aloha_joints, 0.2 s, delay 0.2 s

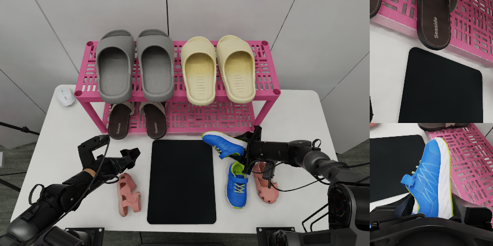R joints -5 94 -34 75 42 39, 297 -187 114, 34 61 -71, 93 -33 16, 59. L joints -26 57 -21 -28 10 -20, 237 175 190, 65 -39 -65, 10 -81 58, 98. Camera 2 -3 866, 46 -1 -89, 0 -100 1
[-0.457, 0.991, -0.359, -0.480, 0.177, -0.347, 0.98, -0.089, 1.640, -0.597, 1.312, 0.728, 0.677, 0.59]

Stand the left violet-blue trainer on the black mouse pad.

[-0.786, 1.081, -0.276, -0.741, -0.164, -0.473, 1.00, 0.051, 1.582, -0.554, 1.359, 0.717, 0.979, 0.18]
